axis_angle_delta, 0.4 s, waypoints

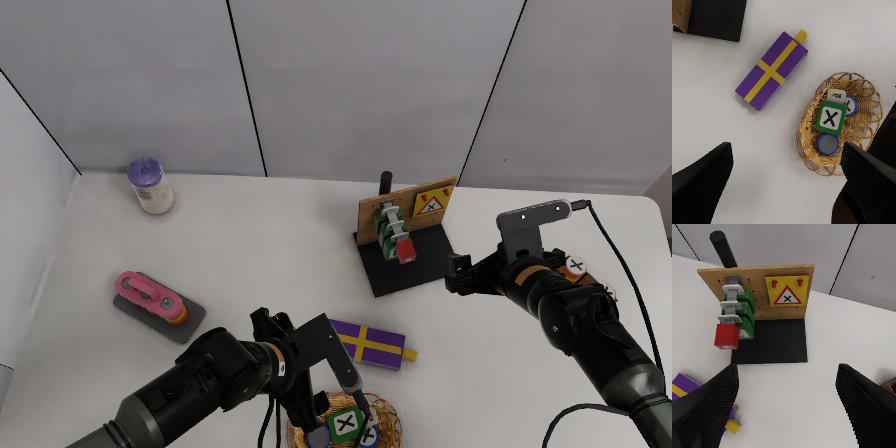R 408 -182 229, 64 24 -73, 32 -95 -4, 78. L 242 61 197, 23 -30 -92, -87 -50 -5, 86. Camera 76 8 942, 46 3 -89, 5 -100 -1

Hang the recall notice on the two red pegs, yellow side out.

right position: -1.2 -0.3 0.0; rotation: -0.15 0.76 0.64 1.9; gripper: 7.9
left position: 0.0 0.0 0.1; gripper: 8.6
